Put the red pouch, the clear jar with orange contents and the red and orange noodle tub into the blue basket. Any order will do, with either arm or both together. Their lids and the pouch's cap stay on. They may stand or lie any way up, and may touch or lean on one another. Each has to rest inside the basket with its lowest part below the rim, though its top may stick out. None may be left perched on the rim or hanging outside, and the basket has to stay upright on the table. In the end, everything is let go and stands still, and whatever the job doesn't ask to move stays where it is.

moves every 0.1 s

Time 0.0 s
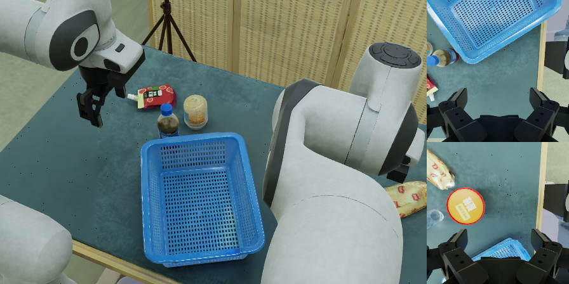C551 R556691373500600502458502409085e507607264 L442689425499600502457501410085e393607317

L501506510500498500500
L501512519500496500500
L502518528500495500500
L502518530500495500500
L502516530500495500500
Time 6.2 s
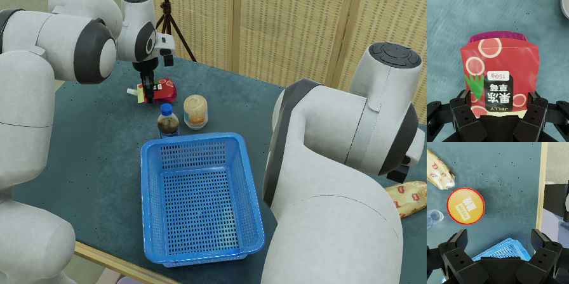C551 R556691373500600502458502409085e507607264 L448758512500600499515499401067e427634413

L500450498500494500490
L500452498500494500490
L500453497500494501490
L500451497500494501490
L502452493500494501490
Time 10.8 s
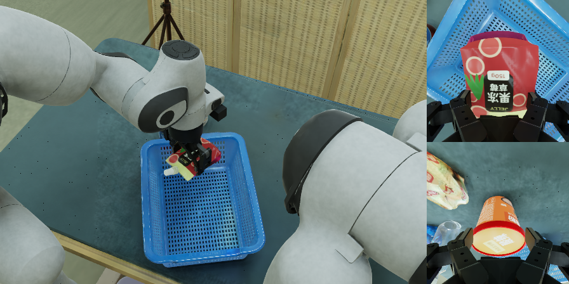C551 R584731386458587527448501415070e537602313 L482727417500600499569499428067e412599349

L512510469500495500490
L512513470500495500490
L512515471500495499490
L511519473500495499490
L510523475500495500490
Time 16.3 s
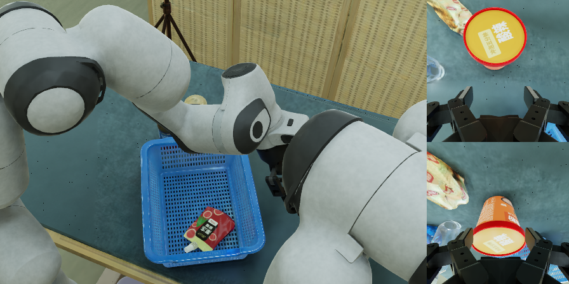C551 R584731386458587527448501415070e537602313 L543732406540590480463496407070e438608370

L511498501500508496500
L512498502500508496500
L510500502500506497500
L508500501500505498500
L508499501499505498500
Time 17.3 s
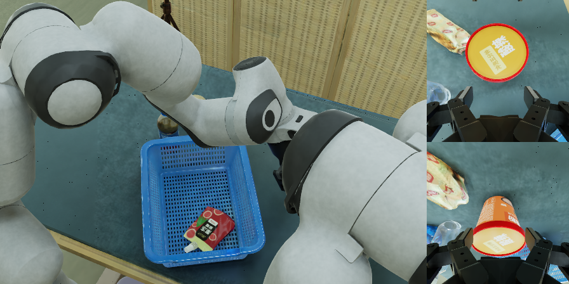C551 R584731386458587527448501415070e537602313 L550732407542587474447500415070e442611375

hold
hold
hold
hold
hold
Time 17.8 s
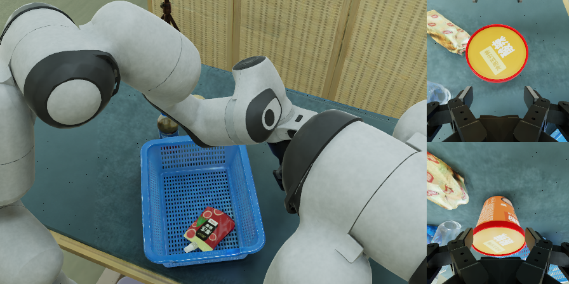C551 R584731386458587527448501415070e537602313 L550732407542587473447500415070e442611376

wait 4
R498510502 L503510499
R495520503 L505520499
R494530505 L508531498
R493532506 L510532498
R493530508 L511529497
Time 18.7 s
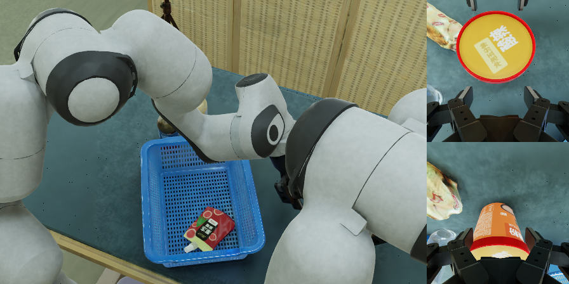C551 R582741387457587526448500415070e539604321 L552742406542587473447499415070e446616380

R492529508 L512528497
R488519510 L515519495
R486510511 L518510493
R487500510 L516501493
R489500507 L512501495
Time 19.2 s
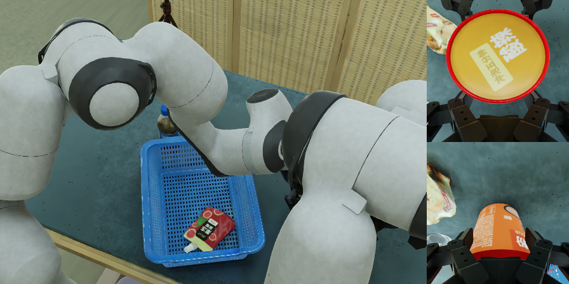C551 R576750392458587526448500415070e540607328 L558750403543586473447500415070e453621383

R491499504 L508502496
R493499504 L506501497
R493486504500499501500 L504488497500498500500
R493474505500496501500 L503476496500496500500
R488454508500492502500 L497456497500493500500
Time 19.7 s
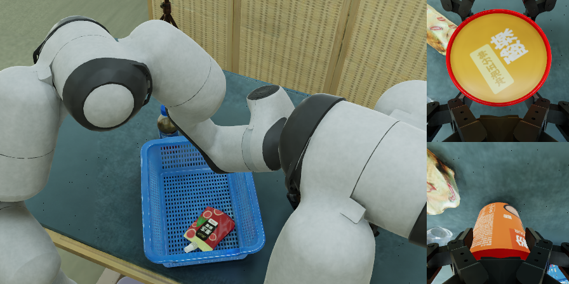C551 R576743393458587524451501413070e538605324 L558744403543587476451500413070e450618380

R483446509500490502500 L492448497500491500500
R476451512500490502500 L485453500500490500500
R472461513500490501500 L481462502500490500500
R469473514500491501500 L479474503499492500500
R470477514500493501500 L480478505500493500500
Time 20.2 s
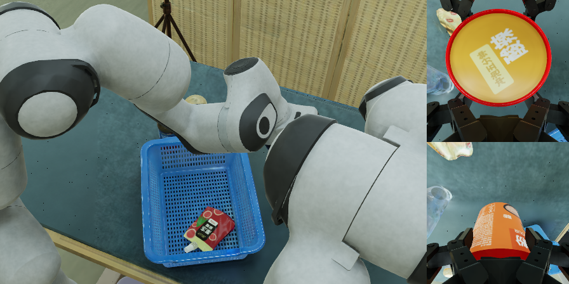C551 R567723399454587517467501406070e533601312 L548724406546587483467500406070e437606368

R480486508500496502500 L491487501500497500500
R490495502 L502495497
R496500500 L508501496
R494499502 L507500497
R493497503 L506498498
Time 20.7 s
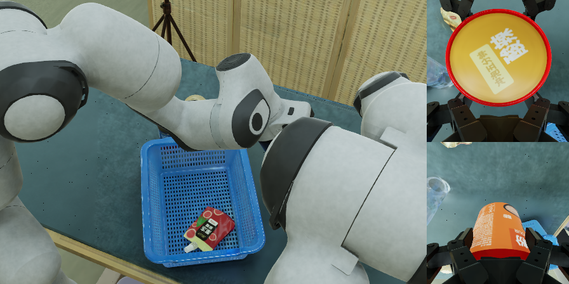C551 R564722399453587515469500405070e532601311 L545722406546587484468500405070e433605365

R493497503 L506498498
R493497503 L506498498
R493497503 L506498498
R493497503 L506498498
R493497503 L506498498
R493497503 L506498498
R493497503 L506498498
R493498502 L505498498
R493498502 L505498498
R490486505501497501500 L502487498499497499500
R488474507501494501500 L499475498499494499500
R477470511500492501500 L488471502500492499500
R468477513499492501500 L480477504500492500500
R461490516499493501500 L473489508500493500500
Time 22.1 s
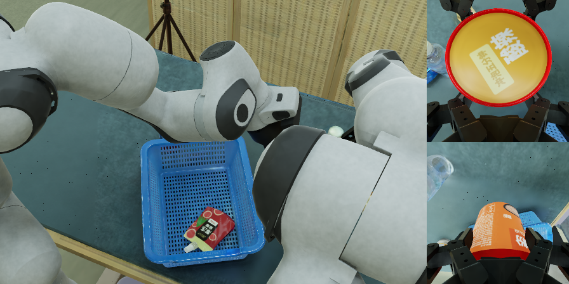C551 R557712404452587510480501402070e531600309 L537713408548587490480500402070e425601358

R461493517500494501500 L473492510500494500500
R462495516500495502500 L474495510500495499500
R461497516500496502500 L473497510500496499500
R461500516500496502500 L473499511500496499500
R461501516501496501500 L473499511500496499500
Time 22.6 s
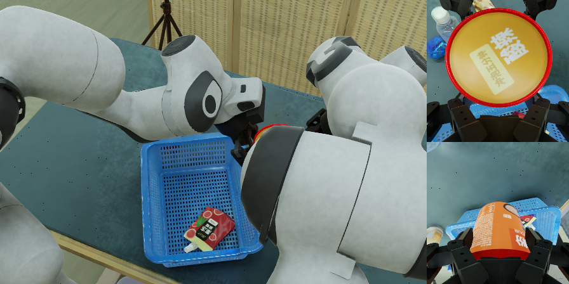C551 R541711412451587506489500401070e528600312 L521712415549587494489500401070e417599351

R461501516500495501500 L474500511500496499500
R461502515500495501500 L474500510500496499500
R461502516500495502500 L474500511500495499500
R461501516500495502500 L474500511500495499500
R461502516500495501500 L474500511500495499500
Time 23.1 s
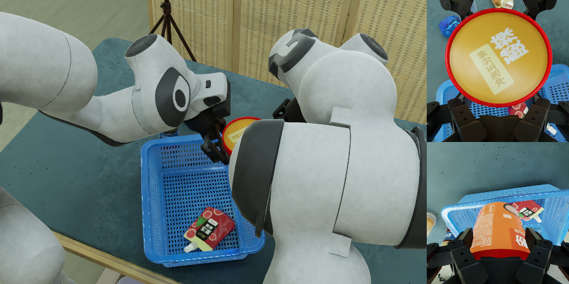C551 R524713420451587501498500400070e526602318 L504714421549587499498500400070e411599346

R461503515500495501500 L474501511500495499500
R462506515500495501500 L475505511500495499500
R463509515500494502500 L476507510500495499500
R465514515500494502500 L478512511500494499500
R466517513500494502500 L479515509500494499500
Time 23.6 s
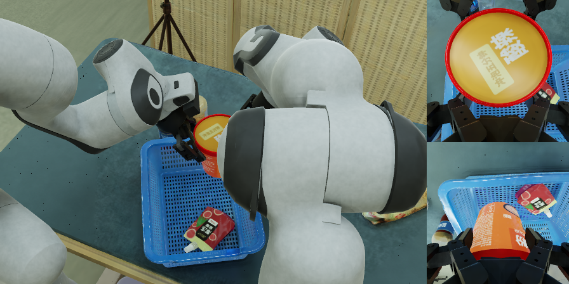C551 R508719427451587495509500400070e524605328 L488720426549587503508499400070e408599346

R470522511501496501500 L483520509501496499500
R474525510501498501500 L486523509501498499500
R479529508 L492527508
R482530506 L495529507
R487529505 L500528506
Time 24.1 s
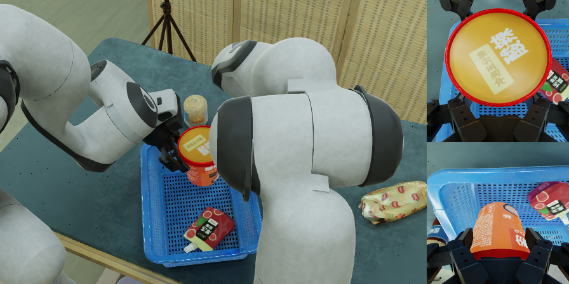C551 R499734431451587494512500401070e522610338 L479735429549587505511500401070e414599355

R490525503 L503524504
R492519502 L505518504
R493514502 L506513503
R494511502 L506510503
R494509501 L507508502
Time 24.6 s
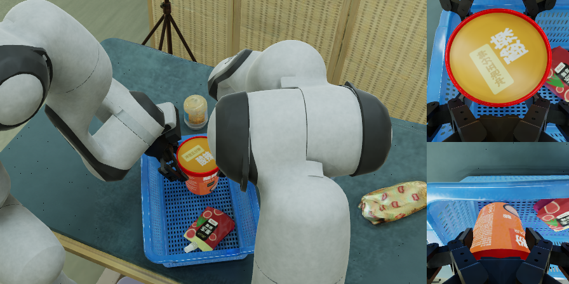C551 R499743432451587494512500401070e521613344 L479744430549587505511500401070e421601364

R494508501 L507507502
R494505501 L507504502
R494504501 L507503502
R494504501 L507503502
R494506501 L507505502
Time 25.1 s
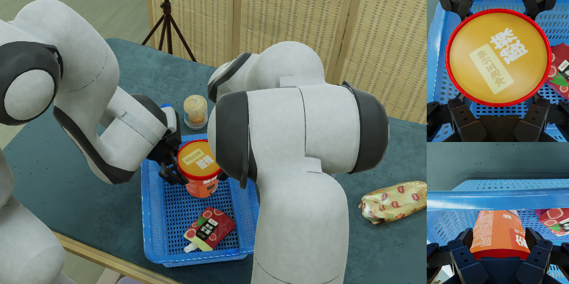C551 R498747432451587494512500401070e521615346 L479748430549587505511500401070e423602367

R494506501 L507505502
R495502501 L507502502
R494499501 L507499502
R494498500 L507497502
R494498500 L506497502
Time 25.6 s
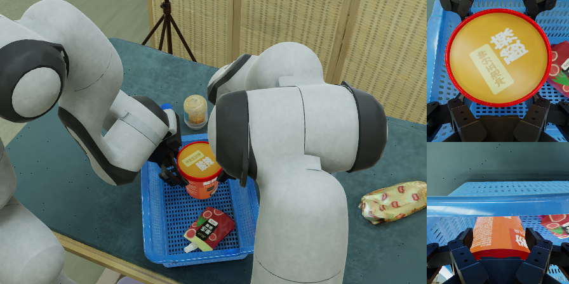C551 R498748432451587495511500401070e521616347 L478749430549587506511500401070e424603368

R495498500 L507497501
R495498500 L507497501
R495498500 L507497501
R495498500 L507497501
R495498500 L507497501
R495498500 L507497501
R495498500 L507497501
R495498499 L507497501
R495498499 L507497501
R495498499 L507497501
R499498500 L503497500
R503498501 L499497500
R507498501 L496498499
R510499502 L492499500
R514489502 L490490499
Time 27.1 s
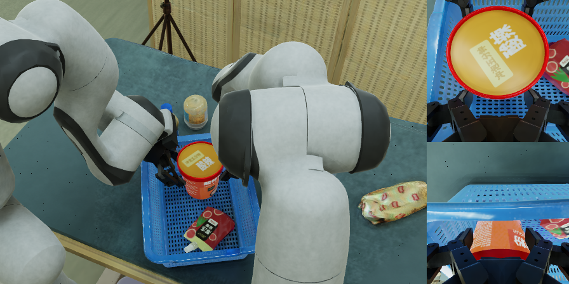C551 R501747433450586495511501401070e522615346 L476748430550587506511500401070e422602366

R517479502 L488480499
R520462501 L484466497
R520454500 L481460496
R508469510500500494515 L479464498499500501515
R496487519500500489515 L480472501499500501515
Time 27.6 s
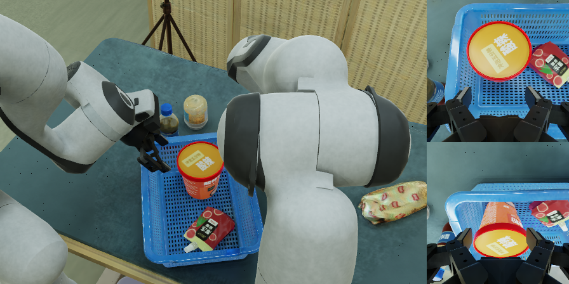C551 R507730436454589495511501401077e524611339 L467732429550586506511501401078e407599349

R485503528501499488512 L477483503499500501511
R486503531501500491500 L474485504
R492501533501501493500 L471486503
R491502532501500493500 L472486502
R487503532500500493500 L472487503
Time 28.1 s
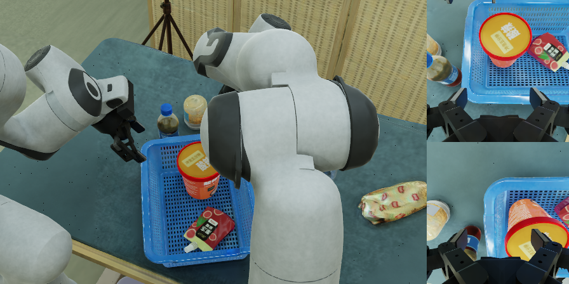C551 R499732452467594497512501401085e518617348 L454724431550587506512501401085e400600337

R488504532500500494500 L472488503
R491503533500500493500 L471488504
R491503532501500492500 L471488503
R488503532501500491500 L475489503
R488503532501500491500 L479490503
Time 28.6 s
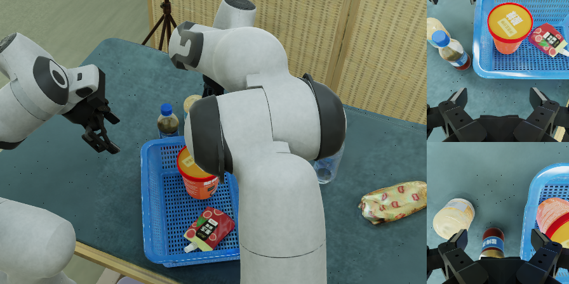C551 R491733468480598498512501401085e513627358 L440718433550587506512500401085e398601329

R490503533501500491500 L489495502
R490502532501500491500 L496499501
R495501519500501494500
R497501516500501495500
R499501516500500496500 Le506499501
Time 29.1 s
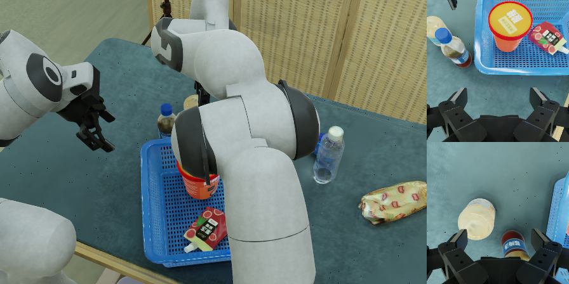C551 R487735479491600499512500401085e507638366 L438718433549587506511500401085e398602329

R495501519501500495500 Le506499501
R495502515501500496500
R499500512501500496500
R501499509500500497500
R500500509
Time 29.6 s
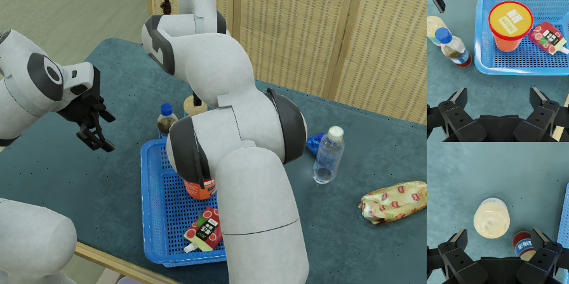C551 R484735486496600500512501401085e505647370 L438718433549587506511500401085e400601329

R499501508500500498500
R501500508500500497500
R501500507500500497500
R500500506
R502500504
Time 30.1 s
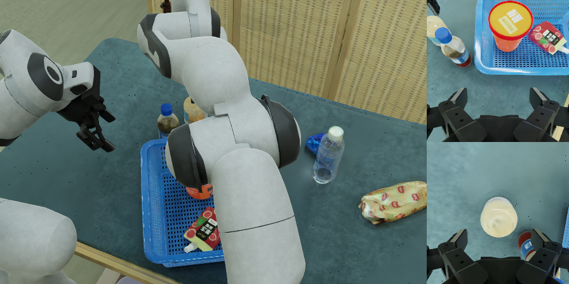C551 R482736489499600500513500401085e504653372 L438718433549587506511500401085e400601329

R503499502
R503499500
R503500500
R503500500
R503499501
R502499501
hold
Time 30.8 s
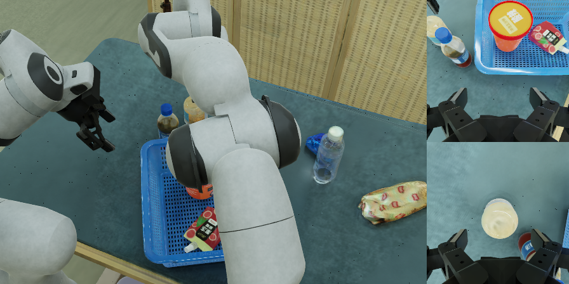C551 R483735489499600500512500401085e504654372 L438718433549587506511500401085e400601329

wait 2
R501510499
R502520499
R501530501
R500531502
R499525501
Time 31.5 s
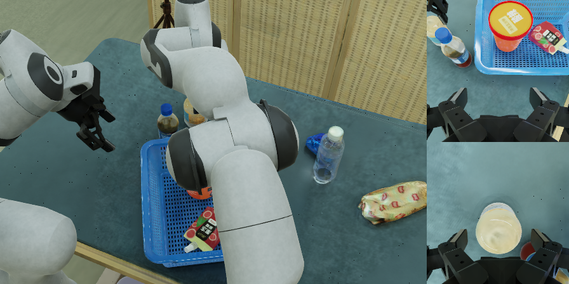C551 R484747489500600500512500401085e503657373 L438718433549587506511500401085e400601329

R500519501
R500514501
R499512501
R499507501501500500460
R499503501501500500460
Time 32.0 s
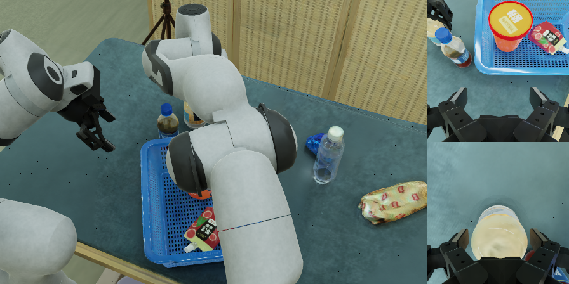C551 R484753489500600500512500401077e503660374 L438718433549587506511500401085e400601329

R499500501500500500460
R499500500500500500460
R499488501500498500460
R500476501500496500460
R500456500500494500460
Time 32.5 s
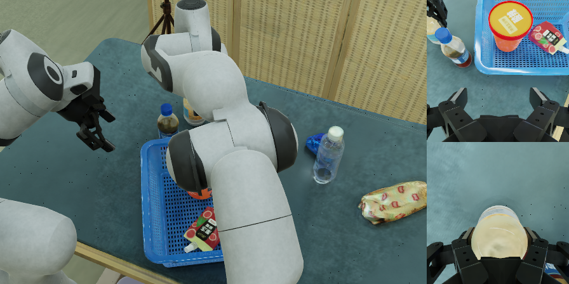C551 R484747489500600501516501401063e504658373 L438718433549587506511500401085e400601329

R500447498499492500490
R500444498499491500490
R500446498499491501490
R500447495500490501490
R500447490500490500490
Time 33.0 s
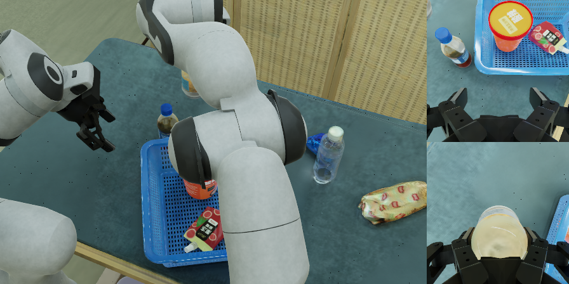C551 R484718488500600501533501406063e505647370 L438718433549587506511500401085e400601329

R498458483500491500490
R497469478499491500490
R499489485499495500490
R500497496
R500503503
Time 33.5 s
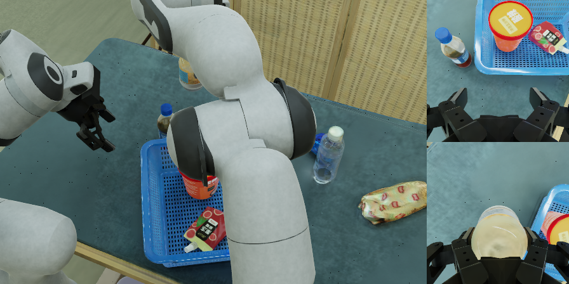C551 R483708481500600500541500409063e506636364 L438718433549587506511500401085e400601329

R500502502
R500498501
R500498500
hold
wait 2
R499491495500497500490
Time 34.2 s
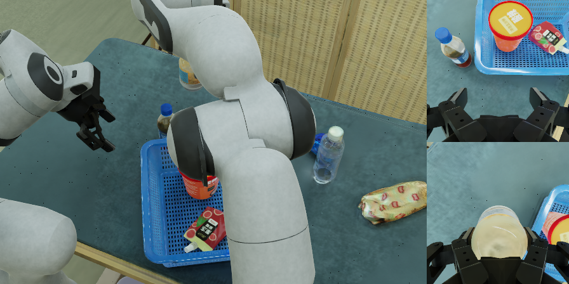C551 R483708482500600500542500409063e506635363 L438718433549587506511500401085e400601329

R499481489500495500490
R498484476500494500490
R498494467500494500490
R497508464501494500490
R498508466501495500490
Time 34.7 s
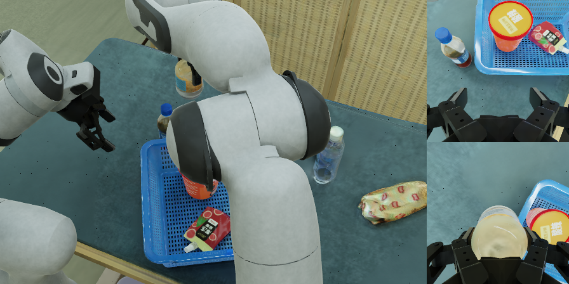C551 R481704468499600499551500414063e508622353 L438718433549587506511500401085e400601329

R498506466501495500490
R498505466501495500490
R497506466501495500490
R498507466501495500490
R499506467501495500490
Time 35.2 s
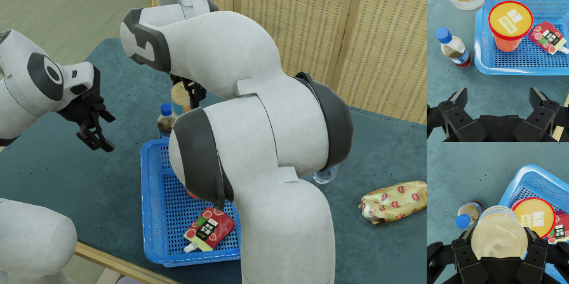C551 R480706452499600500558500419063e510612340 L438718433549587506511500401085e400601329

R498506466501495500490
R498505466500495500490
R497505466501495500490
R498506467501495500490
R498506466501495500490
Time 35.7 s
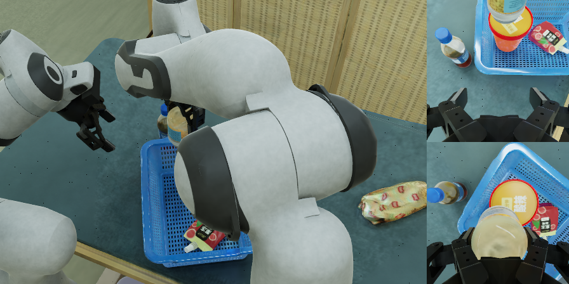C551 R478709432499600500567500425063e512605326 L438718433549587506511500401085e400601329

R498506466500495500490
R498505467501494500490
R498505467501494500490
R498506467501495500490
R498511469500495500490
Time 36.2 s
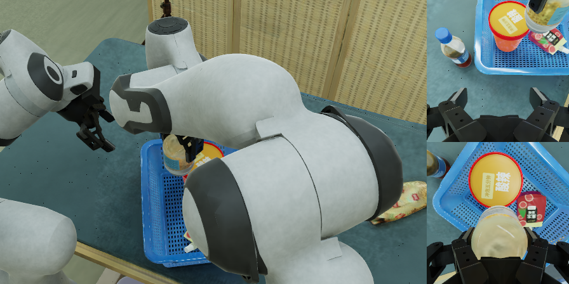C551 R476712415500600500574500433063e515601314 L438718433549587506511500401085e400601329

R497516471500495500490
R498525481
R499530490
R500535499
R499536501
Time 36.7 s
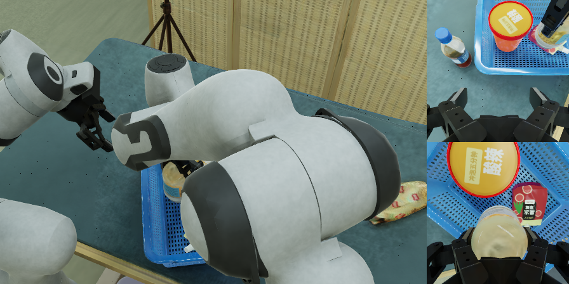C551 R476725407500600499577499436063e514601314 L438718433549587506511500401085e400601329

R499535502
R500533502
R500531502
R500527502
R500522502
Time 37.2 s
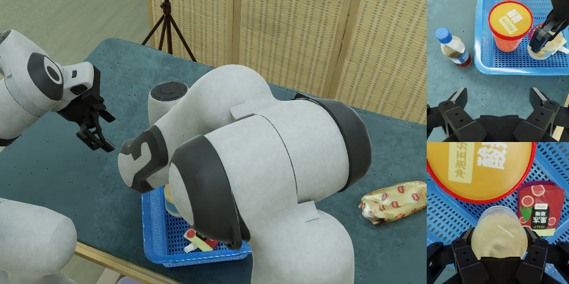C551 R476743407500600499576500436063e510605326 L438718433549587506511500401085e400601329

R501516502
R501513502
R500511501
R500510501
R500506501
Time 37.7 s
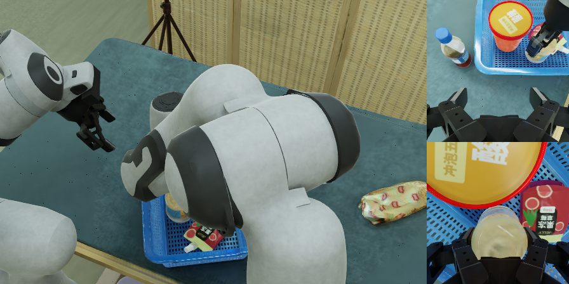C551 R476749407500600499576500436063e509607330 L438718433549587506511500401085e400601329

R500505501
R501506501
R501509501
R501508501
R500504502
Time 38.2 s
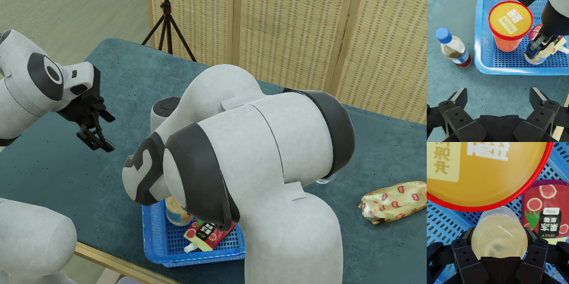C551 R476752407500600499576500436063e508608332 L438718433549587506511500401085e400601329

hold
hold
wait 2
R501500501501500500514
R501499501501500500514
R501499500500500500514
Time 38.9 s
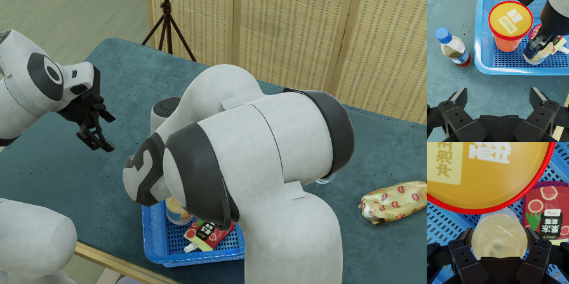C551 R476752408500600500576500435073e509608332 L438718433549587506511500401085e400601329

R500499499500500500508
R500487499
R500474499
R500455499
R500447498
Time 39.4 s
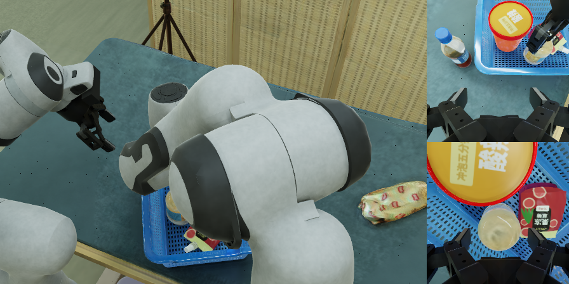C551 R476739408500600501576501435077e511604324 L438718433549587506511500401085e400601329

R500445498
R500448498
R500461499499500501509
R500472500499500501509
R501489500499500500506
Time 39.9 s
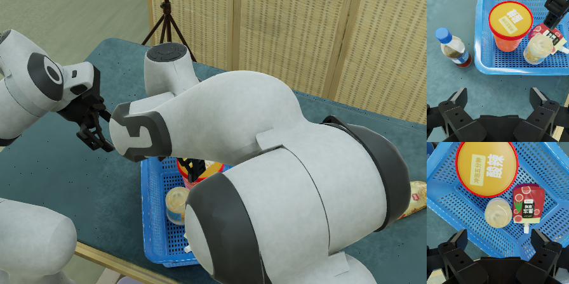C551 R476718408499600500576501435085e515600310 L438718433549587506511500401085e400601329

R500497500
R499502499
hold
hold
hold
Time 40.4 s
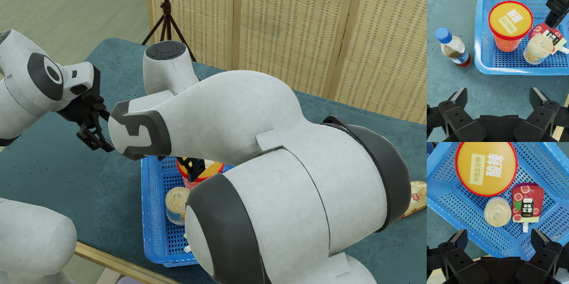C551 R476718408500600500576500435085e515600310 L438718433549587506511500401085e400601329

hold
hold
hold
hold
hold
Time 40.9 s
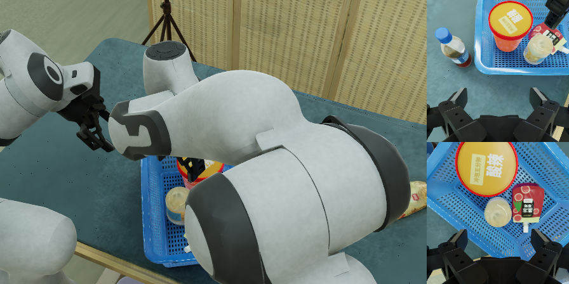C551 R476718408500600500576500435085e515600310 L438718433549587506511500401085e400601329

hold
hold
hold
hold
hold
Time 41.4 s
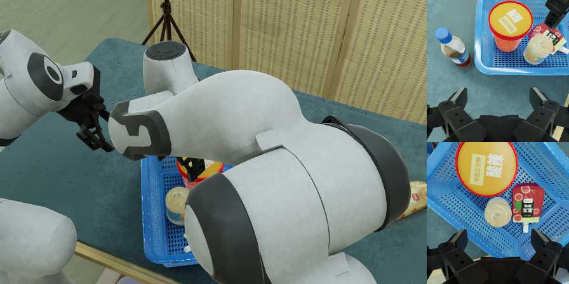C551 R476718408500600500576500435085e515600310 L438718433549587506511500401085e400601329

done
